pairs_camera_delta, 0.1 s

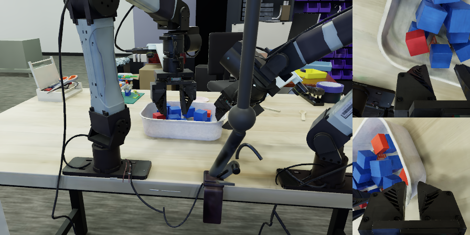R 132 13 786, -25 44 86, 61 77 -21, 17. L -9 -22 807, -1 94 34, 97 -7 22, 44. Camera 349, 0 -93 -36

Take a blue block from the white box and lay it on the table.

R: position x=+0 y=+0 z=+0 rotation rx=-0.2 ry=+0.0 rz=-0.1 grip=-1 | L: position x=+2 y=+8 z=+6 rotation rx=+0.4 ry=+0.2 rz=-0.3 grip=-1
